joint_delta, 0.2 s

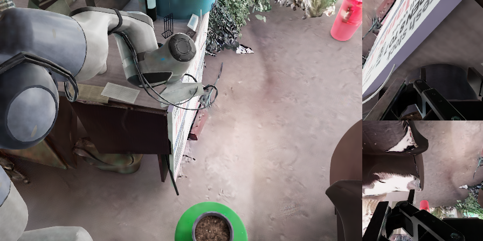R joints -3 -64 -8 -160 -3 126 -7, 348 -389 578, 49 0 -87, 1 100 1, 88. L joints 33 19 -36 -122 61 142 -95, 626 353 325, 32 36 -88, -73 69 2, 61. Camera 48 36 1111, 49 21 -84, 39 -92 0

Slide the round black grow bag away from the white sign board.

L501534512524516518507500
